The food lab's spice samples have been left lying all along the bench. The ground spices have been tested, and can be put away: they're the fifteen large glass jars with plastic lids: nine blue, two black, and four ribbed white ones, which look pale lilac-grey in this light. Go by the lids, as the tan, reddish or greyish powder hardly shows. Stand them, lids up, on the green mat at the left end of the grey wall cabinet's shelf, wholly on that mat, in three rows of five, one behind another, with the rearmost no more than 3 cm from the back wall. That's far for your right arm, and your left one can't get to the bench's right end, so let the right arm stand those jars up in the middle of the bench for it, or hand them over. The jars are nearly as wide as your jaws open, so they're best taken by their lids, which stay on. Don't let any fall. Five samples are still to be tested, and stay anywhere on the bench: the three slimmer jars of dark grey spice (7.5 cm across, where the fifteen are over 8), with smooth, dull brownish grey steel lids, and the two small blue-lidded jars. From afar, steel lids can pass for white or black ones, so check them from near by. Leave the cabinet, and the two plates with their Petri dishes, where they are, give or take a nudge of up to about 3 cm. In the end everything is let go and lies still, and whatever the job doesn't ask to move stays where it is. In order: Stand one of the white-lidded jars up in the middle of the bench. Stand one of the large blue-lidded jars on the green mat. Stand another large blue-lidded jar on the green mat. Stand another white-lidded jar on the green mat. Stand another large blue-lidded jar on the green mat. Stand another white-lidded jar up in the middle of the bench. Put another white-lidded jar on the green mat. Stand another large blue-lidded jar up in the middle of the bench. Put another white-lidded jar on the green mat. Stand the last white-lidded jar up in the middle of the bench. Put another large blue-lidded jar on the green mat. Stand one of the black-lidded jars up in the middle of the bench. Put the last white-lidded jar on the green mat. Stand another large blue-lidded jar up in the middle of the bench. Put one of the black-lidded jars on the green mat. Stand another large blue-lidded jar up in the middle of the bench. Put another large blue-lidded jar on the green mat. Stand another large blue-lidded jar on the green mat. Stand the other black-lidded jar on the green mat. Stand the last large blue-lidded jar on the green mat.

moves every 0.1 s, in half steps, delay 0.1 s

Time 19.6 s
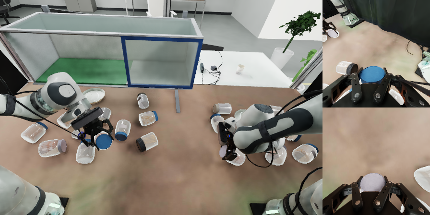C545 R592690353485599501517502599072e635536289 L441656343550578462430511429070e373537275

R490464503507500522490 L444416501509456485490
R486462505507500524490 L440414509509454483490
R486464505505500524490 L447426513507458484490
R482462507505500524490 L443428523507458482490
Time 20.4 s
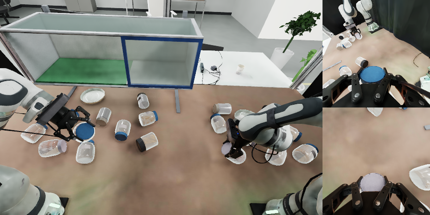C545 R593685354469595504517501599072e642535284 L428636345572569487460525412070e366551241

R461456514503500526490 L439444553507462482490
R453454521504500528490e517500483 L437446562507462480490
R447452527504500528490e511500487 L436446568507462478490
R448452531503500526490 L438448568507464478490
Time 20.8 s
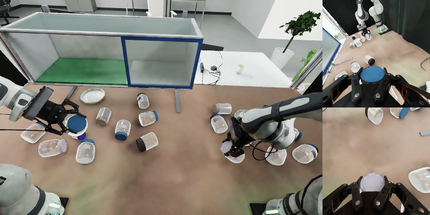C545 R590681355459591505516502599072e644535283 L421629352579561501477531408070e369555235

R446450539503500526490 L432452578509464475490
R444450543503502526490 L427452588513464477490
R442450545503502526490 L421454598515464477490e506474532
R443452547503502526490 L416458605513466479490e501462546
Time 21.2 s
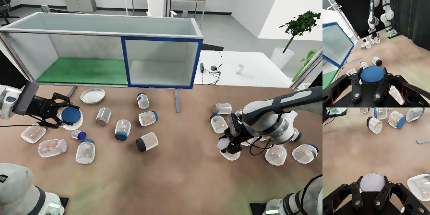C545 R584677358451587505516503599072e644535283 L415622359586549515495536407070e369555235

R441454547503502524490 L412466609511466481490
R439458547501502522490 L408474613511468481490
R448466541501500518490 L421486596507474488490
R446470541501500518490 L421490598505476490490
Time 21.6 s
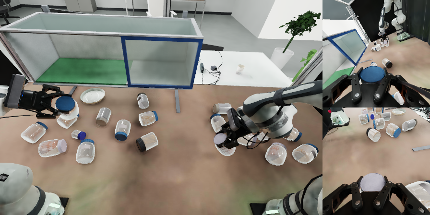C545 R579672362444583506516503599072e645535283 L407615370589536529512543410070e369553238

R444474541501500518490 L422490602505474488490
R440474545501502518490 L418486611505474486490
R448482541499502516490 L427494596504478492490
R448482543499502514490 L427496598504478492490
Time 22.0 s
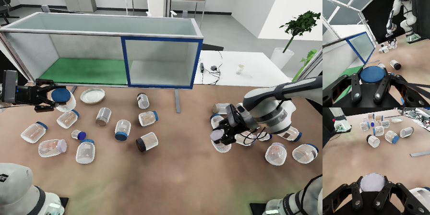C545 R574668365438578507516503599072e644535284 L400611380588526539524545414070e366549245

R446482543499500516490 L428494604503476490490
R443480547501500516490 L422492610503476488490
R448484543501500514490 L429502596502480494490
R452486541501502514490 L429504598500480494490
